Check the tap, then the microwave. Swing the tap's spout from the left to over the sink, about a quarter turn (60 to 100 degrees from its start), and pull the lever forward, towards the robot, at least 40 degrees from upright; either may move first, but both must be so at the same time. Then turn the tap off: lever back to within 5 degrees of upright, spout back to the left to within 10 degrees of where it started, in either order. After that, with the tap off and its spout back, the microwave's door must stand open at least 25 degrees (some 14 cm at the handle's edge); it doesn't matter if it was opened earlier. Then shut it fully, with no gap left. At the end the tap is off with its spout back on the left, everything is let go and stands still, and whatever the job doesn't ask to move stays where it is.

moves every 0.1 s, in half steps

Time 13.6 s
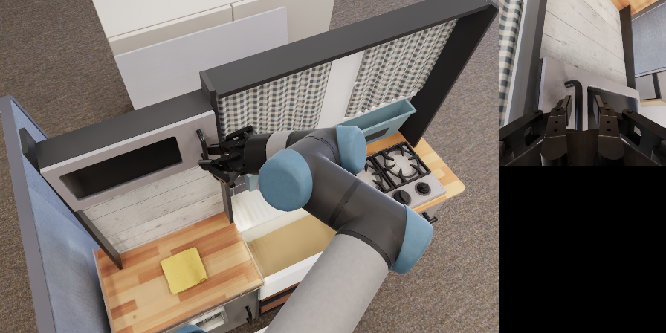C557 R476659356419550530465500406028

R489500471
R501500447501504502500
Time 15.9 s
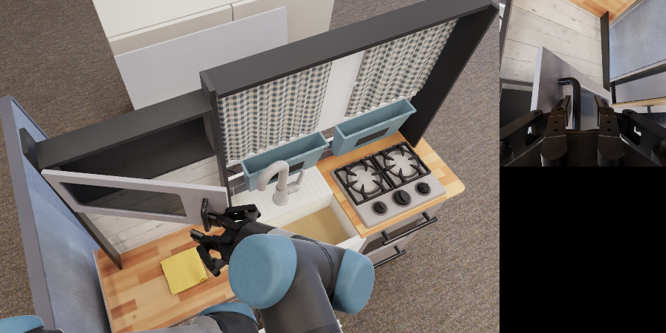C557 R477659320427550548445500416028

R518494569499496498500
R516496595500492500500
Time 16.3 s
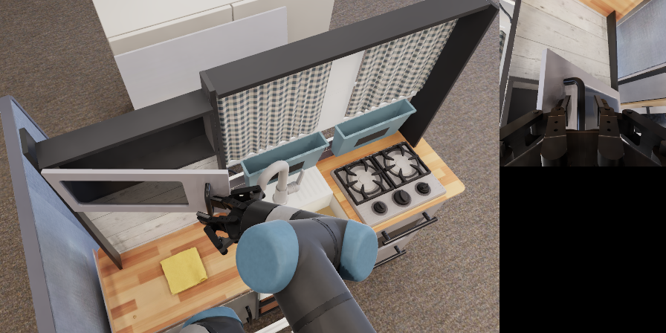C557 R479658329426550545447500415028

R494496644500488500500
R484496644501488502500
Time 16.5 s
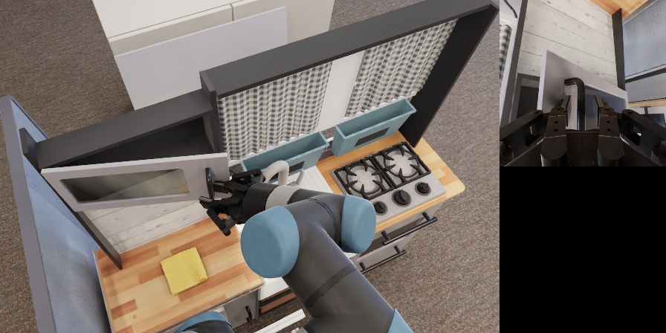C557 R479658337425551543450500414028

R478496641501488502500
R476498619501488502500
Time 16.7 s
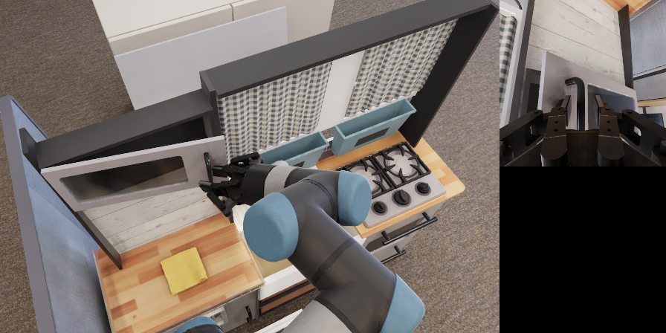C557 R478658346424550542452500412028

R477498599501490502500
R481498571500494500500
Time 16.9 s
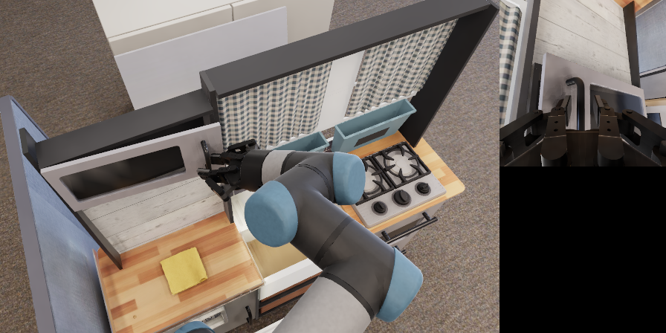C557 R477658352423550540454500411028

R486498548
R489498533
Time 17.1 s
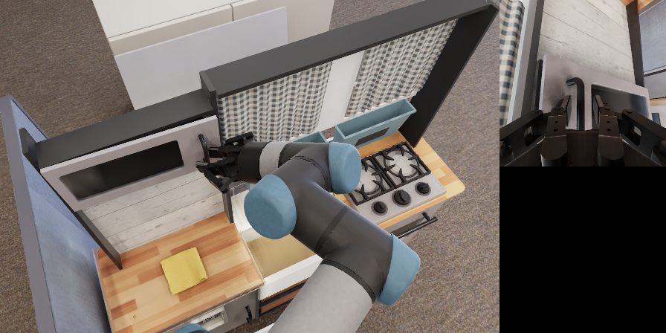C557 R476658355423550539455500411028

R492498523
R494498519
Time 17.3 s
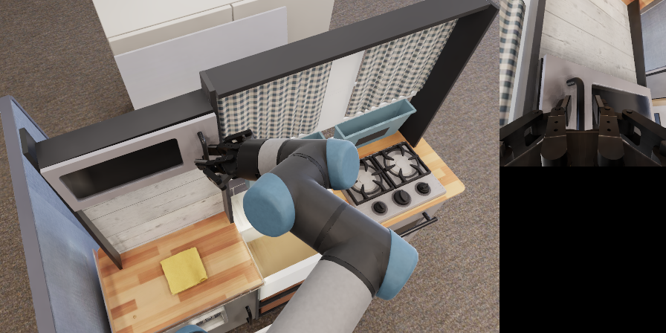C557 R476658356423550539455500411028

R495498516
R497498512
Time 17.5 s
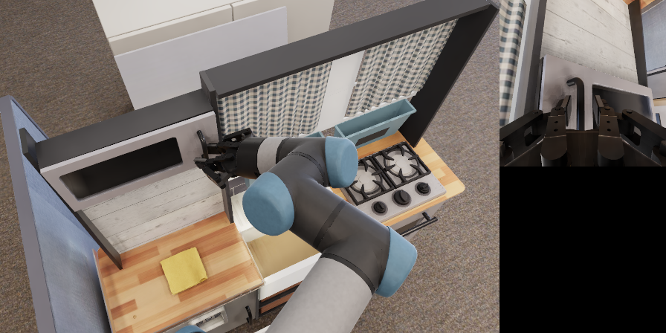C557 R475658357423550539455500411028

R497498510
R498496507
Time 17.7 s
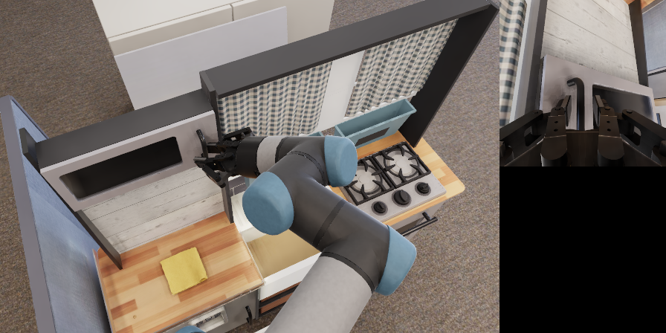C557 R475658358423550539455500411028

R498496504
R498496504
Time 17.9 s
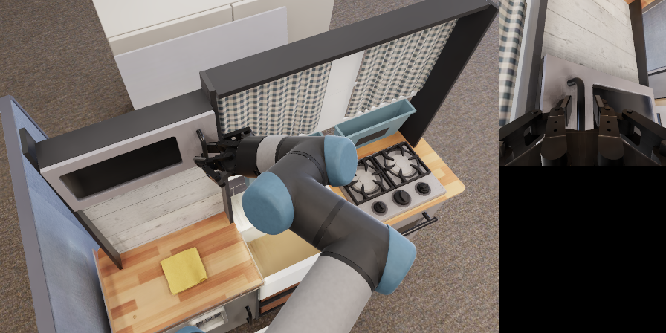C557 R475658358423550539455500411028

R498496504
hold
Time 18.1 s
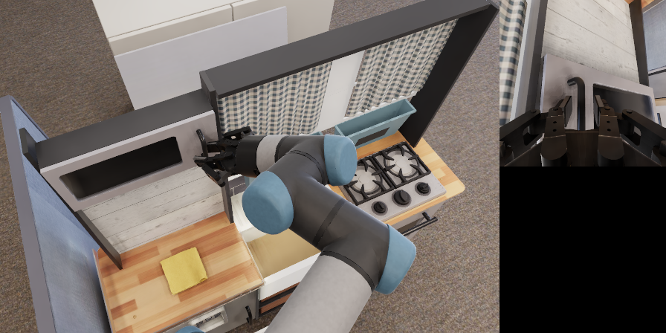C557 R475658358423550539455500411028

hold
hold
R520488490
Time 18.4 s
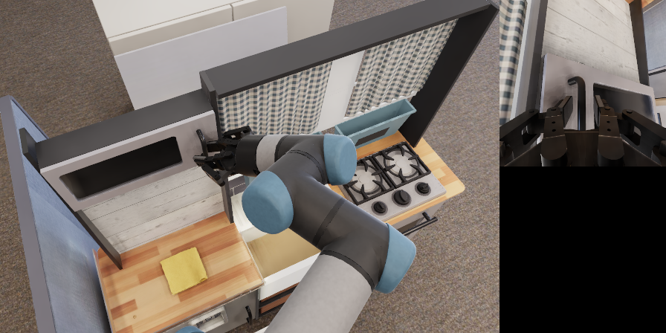C557 R475658358423550539455500411028

R540476480
R573454461500498500540
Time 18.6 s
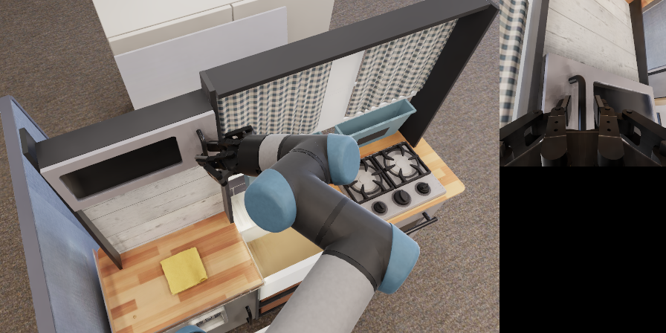C557 R477657357423550539455500411028

R601436445500498500540
R603434444500498500540
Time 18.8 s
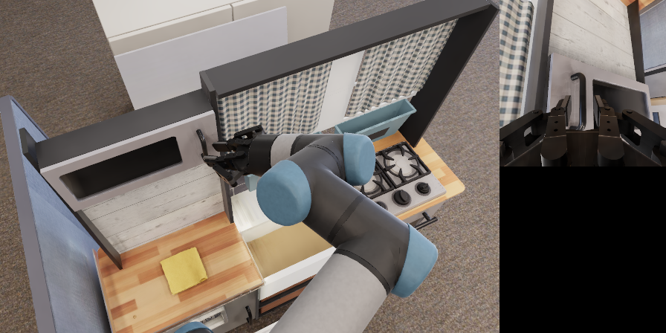C557 R480654356423550539455500411028

R597438446500498500540
R569456459500500500540
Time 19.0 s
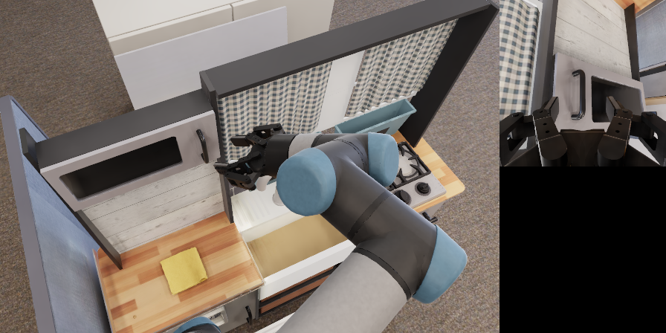C557 R488649352423550539455500411063

R544472472500500500528
R525486484500500500517
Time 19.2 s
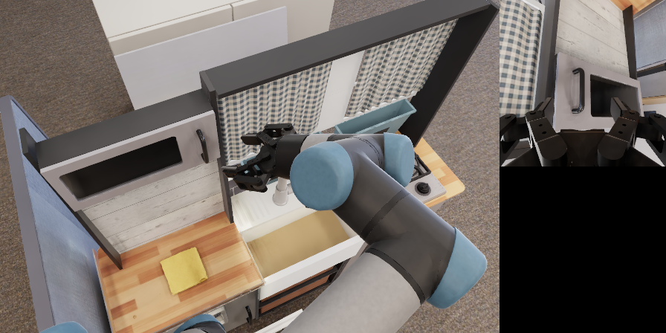C557 R491647350423550539455500411068

R513494490500500500517
R506498495500500500505
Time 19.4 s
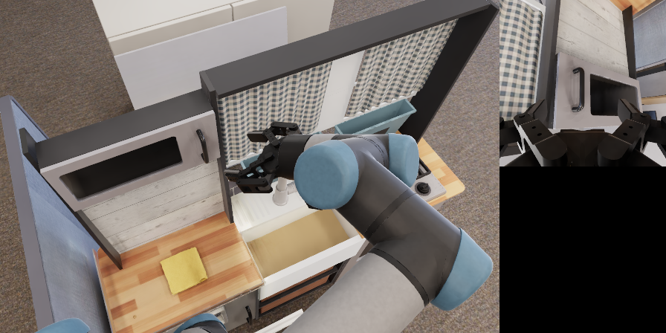C557 R492647349423550539455500411085

R502500496
R500502497
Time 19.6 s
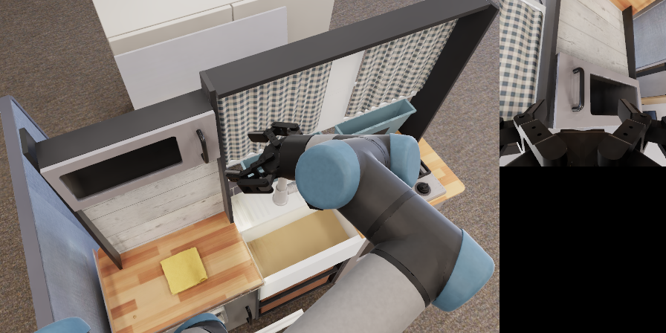C557 R492647349423550539455500411085

hold
hold
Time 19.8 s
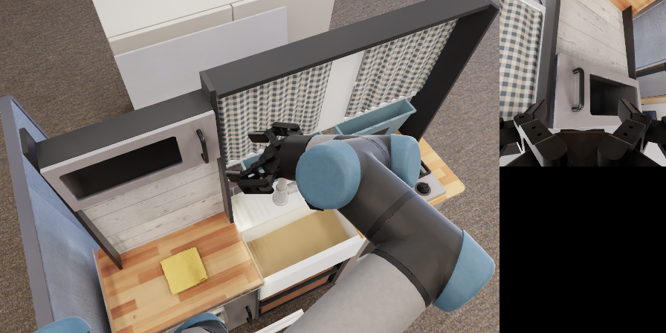C557 R493647349423550539455500411085

hold
hold
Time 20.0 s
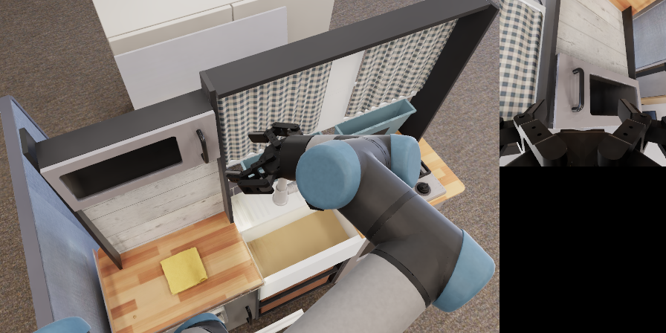C557 R493647349423550539455500411085

hold
hold
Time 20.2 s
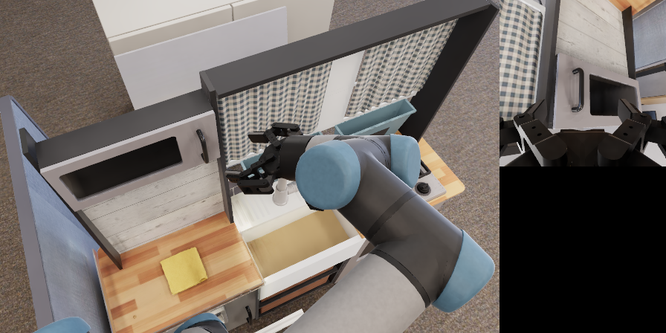C557 R493647349423550539455500411085

hold
hold
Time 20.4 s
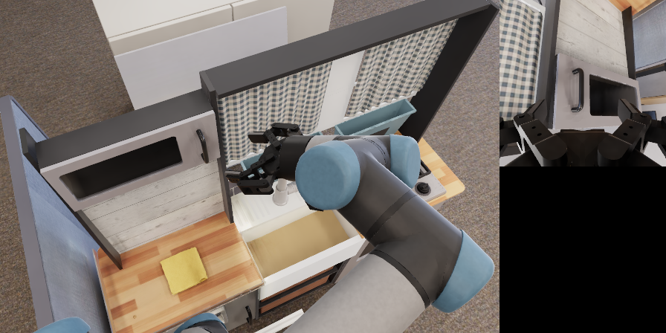C557 R493647349423550539455500411085

hold
hold
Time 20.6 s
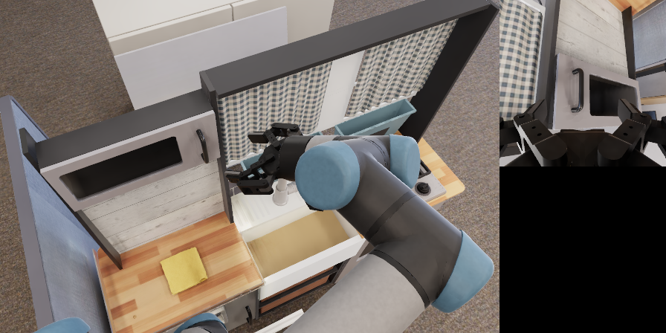C557 R492647349423550539455500411085

hold
hold
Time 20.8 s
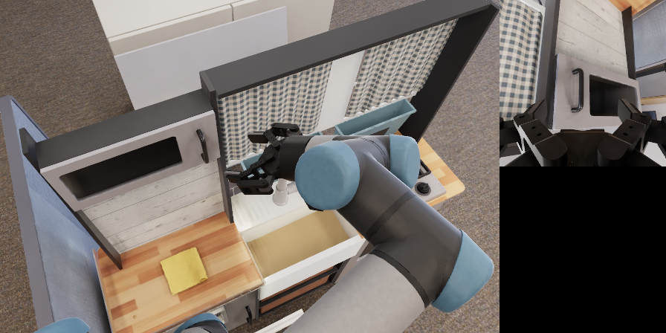C557 R492647349423550539455500411085

done
